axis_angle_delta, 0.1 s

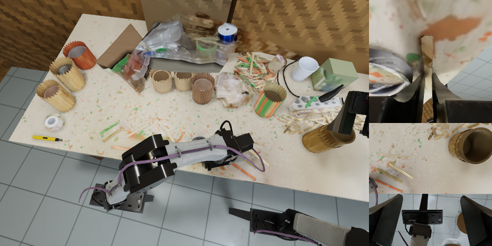R 273 -360 310, 50 -2 -87, -3 -100 1, 87. L 183 -11 13, 0 1 -100, -94 -34 0, 10. Camera 38 53 747, 39 6 -92, 15 -99 0

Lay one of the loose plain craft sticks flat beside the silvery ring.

right position: 0.0 0.0 0.0
left position: -0.2 0.4 0.5; rotation: -0.52 0.34 0.79 0.3; gripper: 0.0
